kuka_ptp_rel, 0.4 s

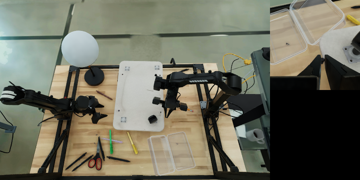R joints -16 93 63 -63 -49 -91, -49 -169 143, -74 18 -65, 27 96 -4, 5. L joints 3 57 0 19 -3 -29, 21 214 32, 10 -78 -62, 86 38 -35, 80. Camera -315 0 1023, 44 1 -90, -1 -100 -1

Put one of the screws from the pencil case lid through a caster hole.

R: PTP_REL {A1 -8.21, A2 0.16, A3 -5.67, A4 10.60, A5 -9.35, A6 5.60}
R: GRIP(0.0)
